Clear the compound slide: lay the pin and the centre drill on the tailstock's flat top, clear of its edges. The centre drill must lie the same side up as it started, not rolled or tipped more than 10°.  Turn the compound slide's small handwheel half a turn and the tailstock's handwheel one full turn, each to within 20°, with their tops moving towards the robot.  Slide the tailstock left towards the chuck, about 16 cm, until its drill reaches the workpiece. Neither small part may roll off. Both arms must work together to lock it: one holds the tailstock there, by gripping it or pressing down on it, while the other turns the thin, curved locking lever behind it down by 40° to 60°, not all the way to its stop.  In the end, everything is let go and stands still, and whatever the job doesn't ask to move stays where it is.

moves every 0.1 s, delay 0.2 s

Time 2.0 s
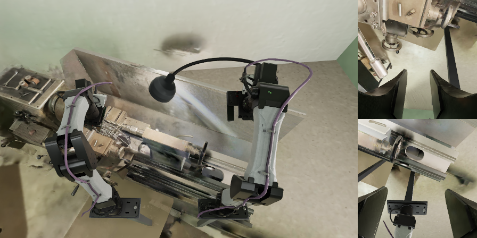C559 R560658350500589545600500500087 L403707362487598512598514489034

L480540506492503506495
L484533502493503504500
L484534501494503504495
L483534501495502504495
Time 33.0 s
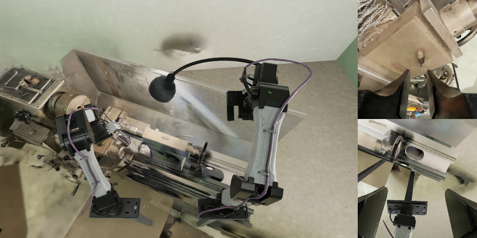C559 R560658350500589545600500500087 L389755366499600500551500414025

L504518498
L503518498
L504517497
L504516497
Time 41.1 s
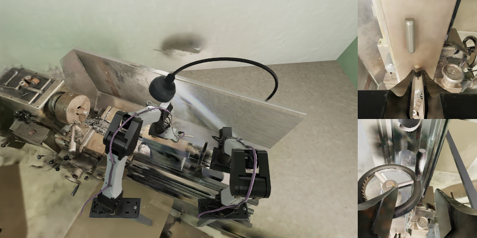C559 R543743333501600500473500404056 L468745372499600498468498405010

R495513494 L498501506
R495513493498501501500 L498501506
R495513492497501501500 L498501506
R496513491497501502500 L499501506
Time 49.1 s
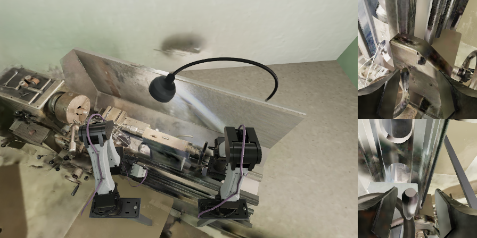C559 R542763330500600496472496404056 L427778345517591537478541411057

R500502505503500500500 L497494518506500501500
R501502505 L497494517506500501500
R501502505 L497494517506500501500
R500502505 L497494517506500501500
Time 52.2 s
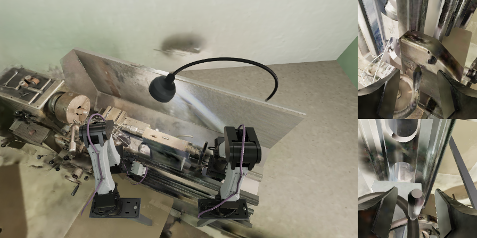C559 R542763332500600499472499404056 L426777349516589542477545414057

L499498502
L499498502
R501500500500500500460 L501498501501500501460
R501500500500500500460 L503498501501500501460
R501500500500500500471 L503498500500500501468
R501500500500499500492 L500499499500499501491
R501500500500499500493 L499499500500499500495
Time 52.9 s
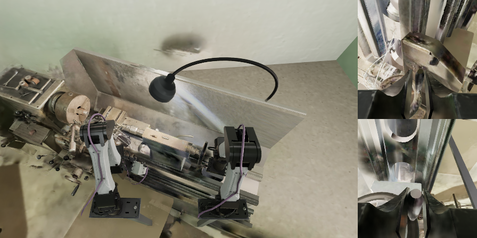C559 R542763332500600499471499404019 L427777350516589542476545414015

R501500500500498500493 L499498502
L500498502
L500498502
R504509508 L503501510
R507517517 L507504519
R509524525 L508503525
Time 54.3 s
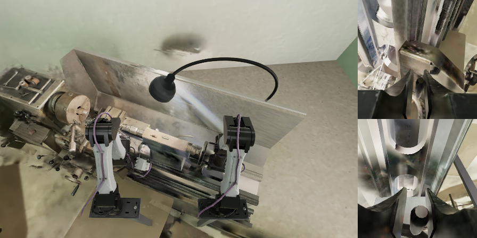C559 R545778340498599489473489404022 L429782353512595529478531408016

R522494561510501497500 L512480551509502499500
R522489561510501497500 L511479550509503500500
R522485558509501497500 L510479550509503500500
R519478552509501497490 L510478549508503501500
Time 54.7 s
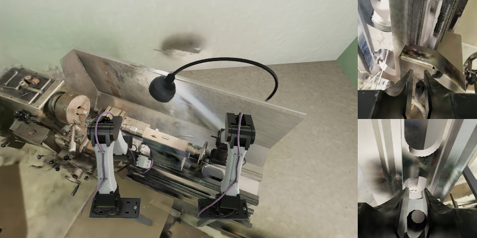C559 R548778350498599490473490404021 L430783354511597522478524405016

R517472547509501497490 L509478549508503501500
R515466540510501497493 L509478550508502501500
R514458538512500497495 L509478550508502501500
R512449534513499497495 L508477549508502502500
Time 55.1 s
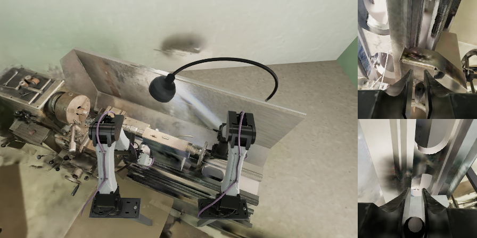C559 R549776354497599487472486405016 L431784355509599513477515404016

R510441528512499497495 L507477549509503502500
R506443516510498497505 L507477547509502502500
R501449504508498498500 L506477547509502502500
R498456494506498499500 L506477546508502502500
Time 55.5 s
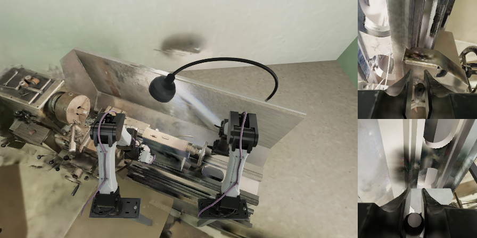C559 R551766358499600493470493405016 L432783357507600506476507403016

R495459485503498499500 L505477546508502502500
R492463476 L505479545510502502500
R490466468499497500500 L504481544512502501500
R487469460497497500514 L504482543513502501500
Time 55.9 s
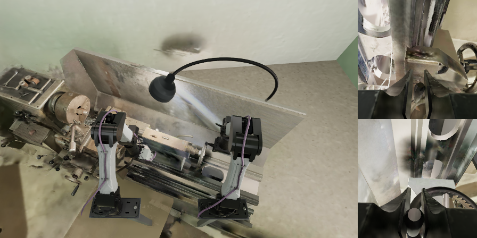C559 R550757357500600502468501405016 L432781358505600500476501403016

R485472453495496500500 L504483542513502500500
R484479449493497501500 L499486528513502500500
R483485448492498501490 L495490514514502500500
R485491451490498502490 L493491509514502500500
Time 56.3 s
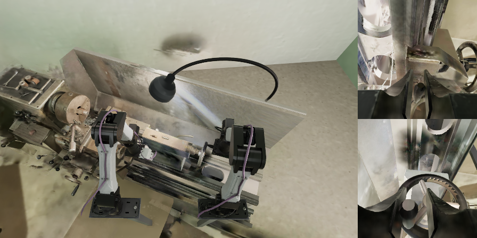C559 R548748351501600507470507405030 L432781358505600499476500403016

R485496450489498502493 L494491509511502501500
R485500448488498502500 L495492510507502501500
R485503447489499502500 L495492508504502501500
R486506448489499502500 L495492507504502501500
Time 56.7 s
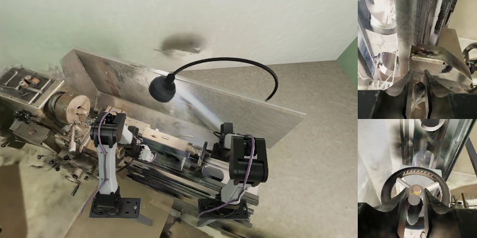C559 R545746343501600508470508405021 L432781359505600508475509404016

R487509451490499502500 L495492507504502501500
R488511454491499501500 L495492507503502501500
R490508462491499501500 L495492507503501501500
R493504467491498501500 L495492507503501501500
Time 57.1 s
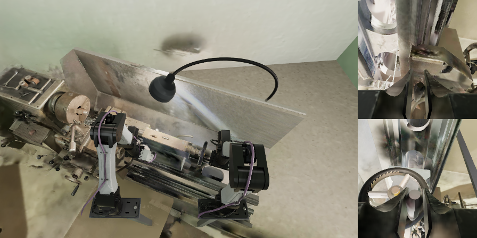C559 R542748335501600507470507405021 L432781359505599508474510404016

R494501470490498502500 L495492507503501501500
R496500476490498502500 L495492507503501501500
R498499481490498502500 L495492507503501501500
R499499485490498502500 L495492506503501501500
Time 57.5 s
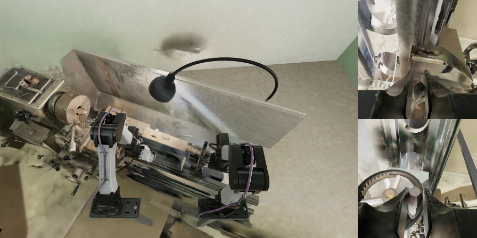C559 R542749334502600508469508405021 L432781359505599508474510404016

R499498488490498502500 L496493506503501501500
R499498491490497502500 L498495506
R500497494492498502500 L499497505
R501497497493498502500 L499497505
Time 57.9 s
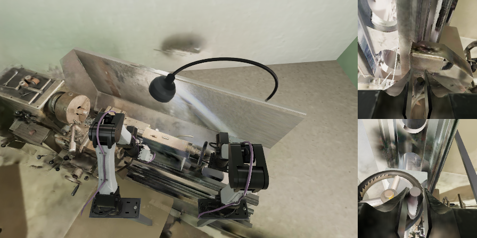C559 R542750334502600505471505405021 L431780359505599509474510404016

R502496500495499502500 L499497506
R502495501496499502500 L499497505
R501495502498500502500 L499497506
R500494502 L499497506
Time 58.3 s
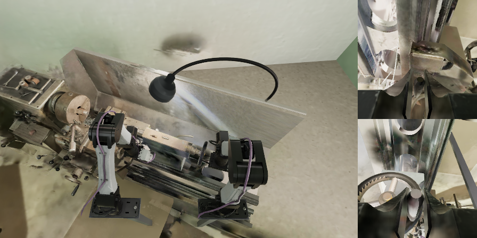C559 R543750334502600500472501404020 L431780359505599509474510404016

R500495502 L499497505
R500495502 L499497505
R500495502 L499497505
R500495502 L499497505
R500495502 L499497505
R500495502 L499497505
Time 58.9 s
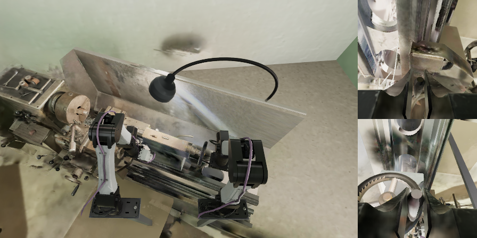C559 R543750334502600500472500404020 L431779359505599509474510404016

R500496502 L500498505
R500497502 L500498505
R500498502 L500498505
R500498502 L500498505
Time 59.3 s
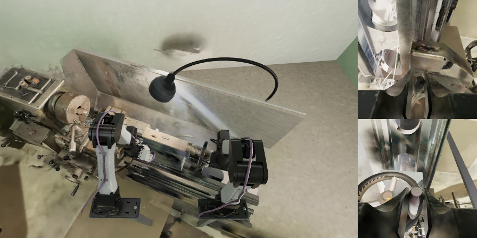C559 R543749334501600498472499404020 L431779359505599509473511404016

R500498502 L500498505
R500498502 L500498505
R500498502 L500498505
R500499502 L500498505
R500499502 L500499505
R500499502 L501499505
R501499502 L500498505
R501499502 L500498505
R500499502 L500499505
R500499502 L500499505
R501499502 L500498505
R500499502 L500498505
R500499502 L500498505
R497501492501500500491 L504496516501500500493
R494503481501500500491 L508493528501500500493
R494510481500500500492 L508486532504500499495
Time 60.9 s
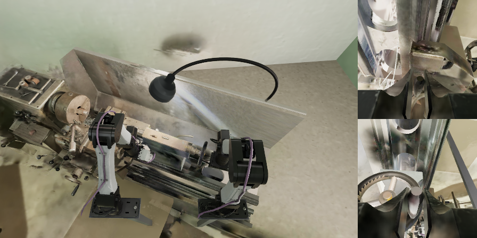C559 R543749334500600498472498404020 L431779359505599509473510404013

R494517481 L508480534508499498500
R495524481496497500490 L507476537512498497500
R496531483496496500490 L507470539514498496505
R497535487496496500490 L505468534516498496500
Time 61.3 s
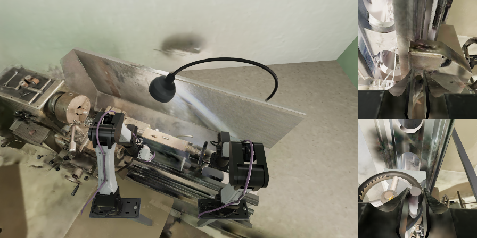C559 R542750333500600502468502405019 L431778359505600504471506404013

R499535492498496499490 L505469529518497495500
R501532499500496498504 L503473523519497494500
R503529503501496498500 L502478519518496494500
R504523506502496498490 L502483517515496494500
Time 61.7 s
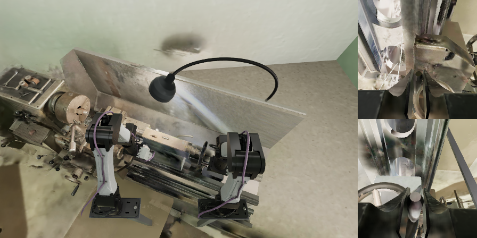C559 R542759331498600497468496405018 L431773360506599512470513406013

R503514505503496498504 L501485512513496494500
R502508504503496498500 L501487509512496494500
R502506504503496497500 L500488506511496494500
R502506504503496497500 L500490504509496494500
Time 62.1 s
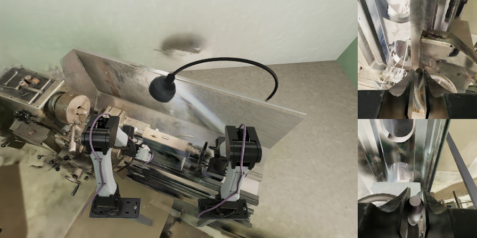C559 R542763331498600496469495405017 L431770360508597522470523408012

R502506504503496498500 L499492502507496495500
R503506504503496498500 L499494499506496495500
R502506504503496497500 L499495497506496495500
R502505504503496497500 L499496497505496496500
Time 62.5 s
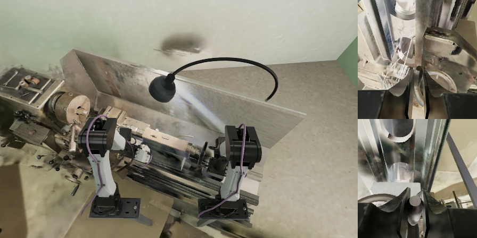C559 R542764331498600496469495405017 L430768360510595529471530409012

R502505504503496498500 L500498498503496496500
R503505504503496498500 L500500499501496496500
R502505504503496497500 L500500499500496497500
R502505504503496497500 L500500499500496497500
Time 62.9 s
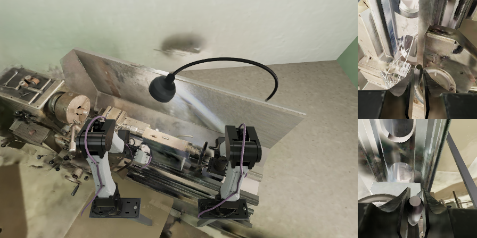C559 R542764331498600496469495405017 L430767360511594533471534411012

R502505504503496498500 L500500499500496497500
R503505504503496498500 L500500499500496497500
R502505504503496497500 L500500499500496497500
R502505504503496497500 L500500499500496497500
R502505504503496498500 L500500499500496497500
R503505504503496498500 L500500499500496497500
R502505504503496497500 L500501499500497497500
R502505504503496497500 L500501499500497498500
R502505504503496498500 L500501499500498498500
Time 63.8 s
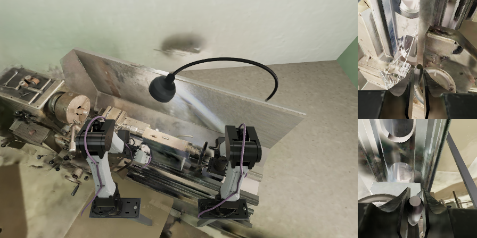C559 R542764331498600496469495405017 L430766360512594533472535411012

R503505504503496498500
R502505504503496497500
R502505504503496497500
R502505504503496498500
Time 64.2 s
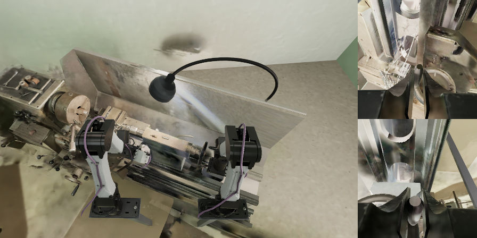C559 R542764331498600496469495405017 L430766360513593533473536411012

R503505504503496498500
R502505504503496497500
R502505504503496497500
R502505504503496498500
R503505504503496498500
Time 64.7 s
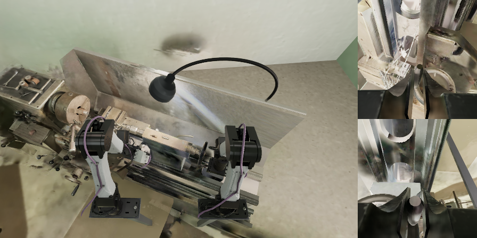C559 R542764331498600496469495405017 L430766360513593534474536410012

R502505504503496497500
R502505504503496497500
R502505504503496498500
R501502502502497498500 L500500500
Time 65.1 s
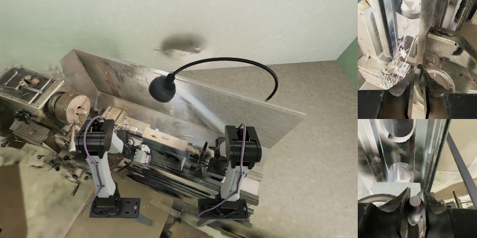C559 R542764331498600496469495405017 L430766360513593534474536410013

R499500500502498499500 L499500501
R499500500502498499538 L499500501499500500528
R500500500502498499538 L499500501499500500528
R500500500502498499525 L501501499498502501519
L505505494496505502500
L505507492495506502500
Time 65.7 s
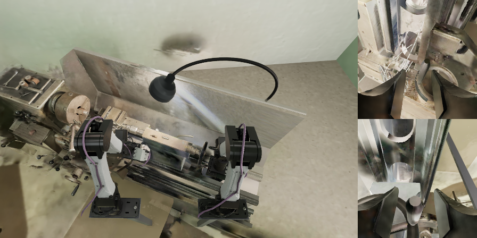C559 R542764331498600496469495405054 L428765362512592538481540410039

L505507492495507502500
L505507491495507503500
L505507491495507503500
L505508490494507503500
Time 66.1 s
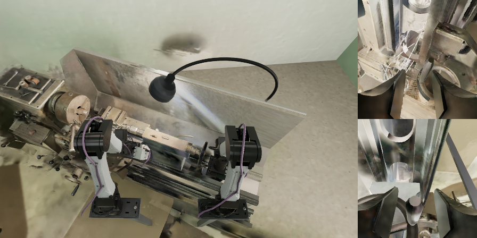C559 R542764331498600496470496405054 L428764362512591539482541410039

R501481499 L503492484494508503500
R502462501 L501475478493508503500
R503447505501494499500 L508461476488508505511
R502444503499489499500 L516457478483509506510
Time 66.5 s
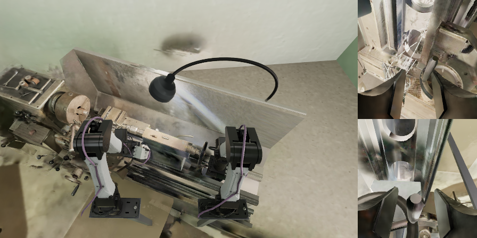C559 R542759334498600502470501405054 L428760363512590541483543411040

R501449505497483499490 L526465475473508508520
R500452506497479500490 L532472472465508510514
R499460505497478500488 L532484472463506512521
R498465504498479501494 L528494471464506513513
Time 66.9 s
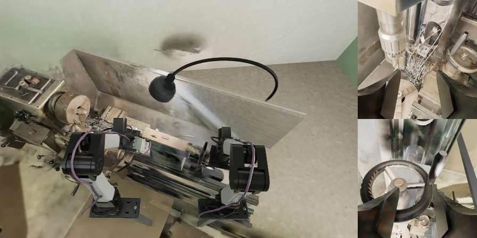C559 R542741341498599510484510402045 L435739371512591541480542412063

R498470503498482501500 L522506468465505514508
R496474507499483502493 L520521470465506514509
R495477512501483503493 L521526476467507514509
R494480514502483504500 L521524482471507513505
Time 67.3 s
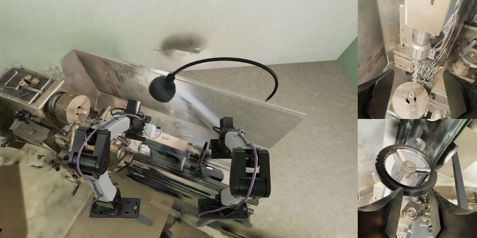C559 R542732345498599512503512401037 L447731377510596527478529407079

R492485518502482504494 L521530486475508512500
R490489521502481505494 L519536486477508511500
R491494518500484505500 L512537482478508511500
R488498521501482506494 L503531474480508511500
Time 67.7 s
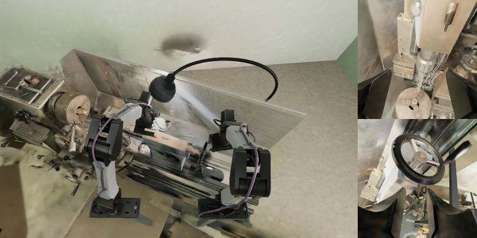C559 R540726352493598517520518404028 L456734384508598517477519404084

R485500525502479506494 L497522469482508510500
R483502531503477507490 L495518469483508509500
R481502535505475508494 L496517471484508509500
R481502535505476508491 L496517471485509509500
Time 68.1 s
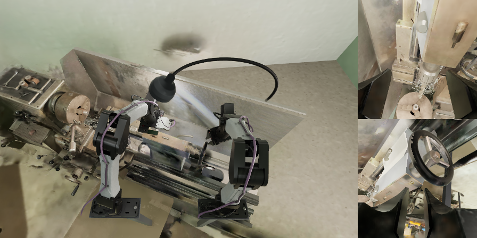C559 R538725359487597518536522409019 L458738385506599513477514404084

R482502532506478508494 L496518471485509509500
R484501527505481507500 L496519470484509509500
R487501518503486505500 L496519470484509509500
R488501516503488505500 L496519470484509509500
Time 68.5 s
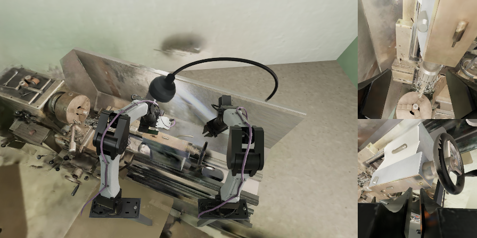C559 R534726368477596519552528420011 L458737385506599513478514404084

R489502514502490505500 L496519471485509509500
R489503514501491505500 L496519471485509509500
R490504514501492504500 L495517472485508508500
R490504512501492504500 L494514474486508507500
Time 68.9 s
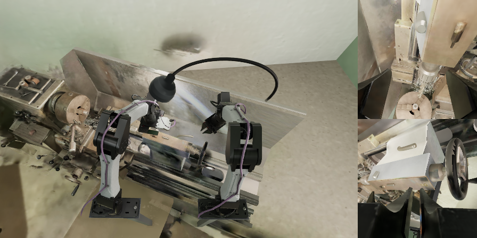C559 R532726372473594520559532426011 L458738384505599511477512404084

R490504511500492504500 L494514475487507507500
R490504512500492505500 L494514475487507507500
R491503510499494504500 L494514475487507507500
R492503505498496504500 L494514475487507507500
